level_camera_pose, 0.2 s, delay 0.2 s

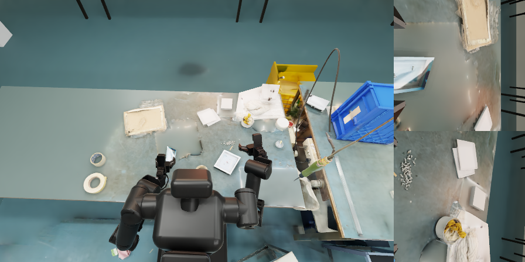R 321 1163 567, -18 59 79, 98 0 22, 107. L -207 1255 497, 5 53 85, 100 0 -6, 87. Camera 1335, 0 87 49, 100 0 0
R580791392482559579598500522107 L448814374505553585600500494087

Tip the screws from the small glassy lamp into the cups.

L451820379505553585600500494086
